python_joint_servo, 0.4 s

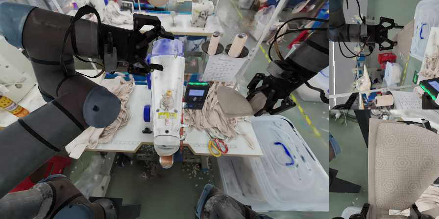R joints 62 -106 95 -68 -79 45, 366 -289 372, -8 26 -96, 96 28 0, 60. L joints 59 -106 110 -159 -128 -73, 421 12 539, 29 -89 -34, -11 32 -94, 88. Camera 79 0 745, 58 4 -81, 5 -100 -2
right.servo_j([1.075, -1.845, 1.656, -1.181, -1.374, 0.786])
right.gripper.move(0.060)
left.servo_j([1.029, -1.846, 1.924, -2.767, -2.238, -1.269])
left.gripper.move(0.088)

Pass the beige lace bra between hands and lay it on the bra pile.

right.servo_j([1.309, -1.752, 1.440, -1.091, -1.303, 1.002])
right.gripper.move(0.020)
